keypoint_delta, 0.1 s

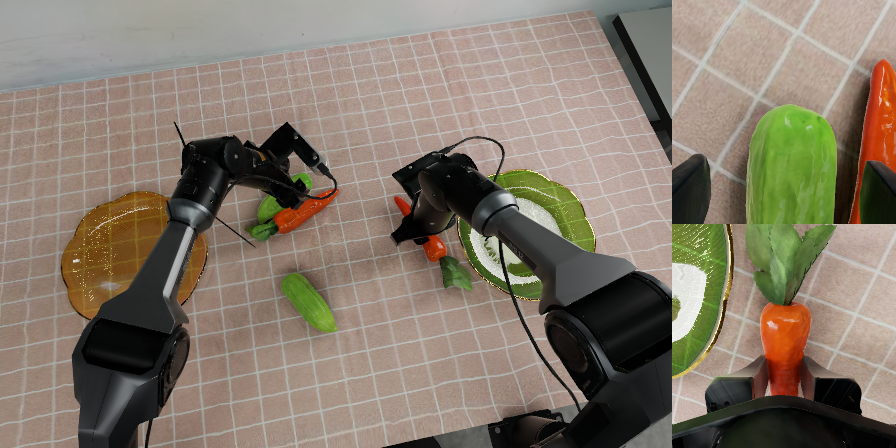R 170 732 251, 7 100 1, -85 6 -52, 27. L -69 708 340, 37 88 28, 64 -2 -77, 61. Camera 767, 2 94 34, 100 -2 0

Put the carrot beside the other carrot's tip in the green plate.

R512458491477502483523498512 L498516502504499497499499504
